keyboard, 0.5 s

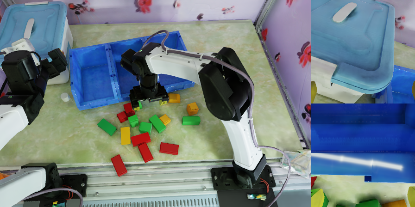R -24 673 377, -2 100 -8, 96 4 26, 78. L -371 509 457, -26 33 91, 91 -22 35, 93. Camera 707, 0 87 50, 100 0 0

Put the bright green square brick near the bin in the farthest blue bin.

R> a16 r2 s7 i4 q2 j1 x1
